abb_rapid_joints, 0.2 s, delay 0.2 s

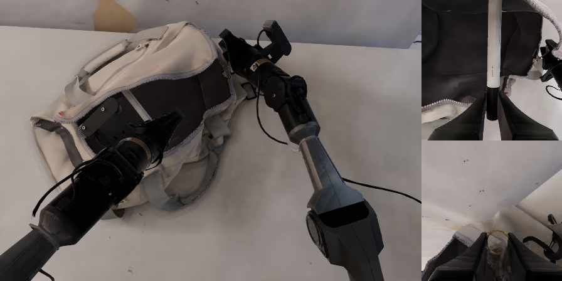R joints 22 157 -149 29 26 37, 655 2 123, 74 51 -45, -14 -53 -83, 23. L joints -32 92 -71 22 37 -88, 397 123 205, 64 -9 -76, 50 -70 51, 14. Camera 84 -1 895, 41 3 -91, 8 -100 0
T_ROB_R: MoveAbsJ [21.8,156.9,-148.6,29.4,26.0,36.6], vmax, fine, tool0;
T_ROB_R: g_MoveTo 23.1;
T_ROB_L: MoveAbsJ [-32.2,91.8,-70.9,22.0,37.0,-87.7], vmax, fine, tool0;
T_ROB_L: g_MoveTo 13.5;

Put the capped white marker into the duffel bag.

T_ROB_R: g_MoveTo 0.0;
T_ROB_L: MoveAbsJ [-23.0,93.4,-71.8,16.6,31.6,-74.1], vmax, fine, tool0;
T_ROB_L: g_MoveTo 0.0;
